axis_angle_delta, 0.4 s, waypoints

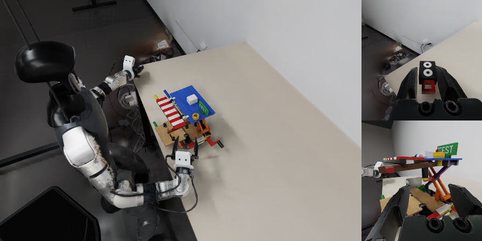R 323 -135 132, 50 84 23, 86 -52 3, 57. L 310 454 55, 71 66 -27, 68 -73 -1, 26. Camera 117 -545 792, 26 58 -77, 92 -40 0

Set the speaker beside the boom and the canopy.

right position: -0.5 -2.1 0.6; rotation: -0.77 0.64 -0.04 10.0; gripper: 8.2
left position: 3.9 -3.9 2.5; rotation: 0.00 -0.22 -0.97 8.9; gripper: 0.0
